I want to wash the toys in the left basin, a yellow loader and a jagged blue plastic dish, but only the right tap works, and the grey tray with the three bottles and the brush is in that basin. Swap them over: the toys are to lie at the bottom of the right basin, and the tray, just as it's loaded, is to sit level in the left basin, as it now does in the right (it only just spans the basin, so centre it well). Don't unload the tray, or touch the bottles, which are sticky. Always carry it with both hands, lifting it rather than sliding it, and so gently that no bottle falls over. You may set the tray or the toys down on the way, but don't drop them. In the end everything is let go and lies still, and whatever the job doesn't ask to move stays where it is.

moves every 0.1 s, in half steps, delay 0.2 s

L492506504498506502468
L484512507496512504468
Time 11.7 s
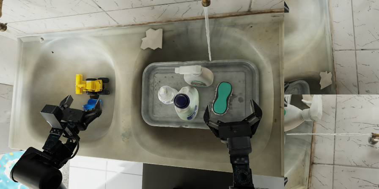C571 R506677266489524596599500511107e514665127 L390678271511554583599503486107e371677159

L465520512493520510476
L455528516491528514493e377448511
L447532517491530516500e365430513
L441536517489530515500
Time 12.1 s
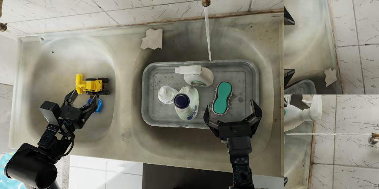C571 R506677266489524596599500511107e514665127 L388681272519557580596505473076e361673161

L447538515487532515500
L445538517489532515500
L445538515489532515500
L447540513487532515500
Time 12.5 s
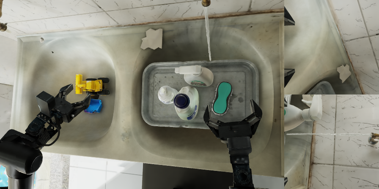C571 R506677266489524596599500511107e514665127 L377687277533565568585512448076e336657165

L447538515487532515500
L447538515489532515500
L449538515489530513500
L449536515489530513500
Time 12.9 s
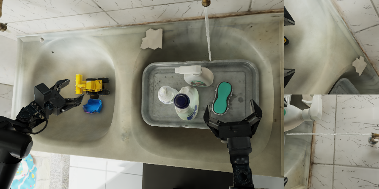C571 R506677266489524596599500511107e514665127 L368694279540573556571514431076e325644170

L449536517489532515500
L451538517489532515500
L455542518489532513500
L459544520489530513500
